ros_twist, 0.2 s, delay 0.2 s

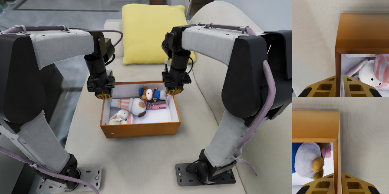R 297 -145 99, -10 -1 -99, 2 -100 0, 3. L 288 136 89, -12 -1 -99, 4 -100 1, 3. Camera -51 -7 556, 58 -4 -81, -4 -100 2

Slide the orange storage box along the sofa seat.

right_twist: {linear: {x: -0.026, y: 0.005, z: -0.007}, angular: {x: 0.00, y: 0.00, z: 0.00}}
right_gripper: {position: 0.000}
left_twist: {linear: {x: -0.020, y: 0.002, z: -0.007}, angular: {x: 0.00, y: 0.00, z: -0.01}}
left_gripper: {position: 0.000}
